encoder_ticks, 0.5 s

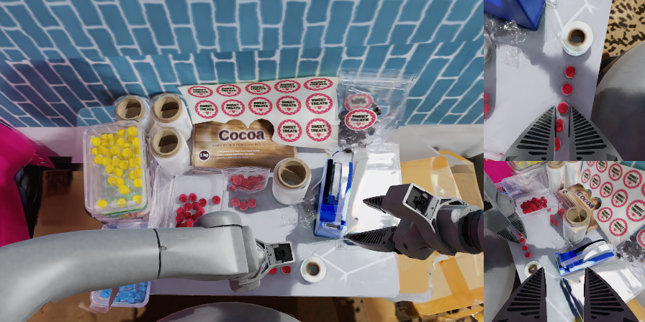R joints -31 -74 -13 -115 26 -55 66, 488 -275 167, 25 44 -86, 87 -50 0, 71. L joints -45 7 117 -89 -95 59 0, 413 -58 20, 3 -8 -100, -99 -17 -2, 24. Base. Camera 314 -74 954, 36 4 -93, 0 -100 -4
1697,1201,1900,745,2339,1420,2798,71,1536,2127,3379,1032,971,2716,2049,24,0,0,2048

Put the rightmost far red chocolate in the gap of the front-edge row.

1697,1201,1900,745,2339,1420,2798,72,1500,2140,3369,1003,974,2725,2035,24,0,0,2048
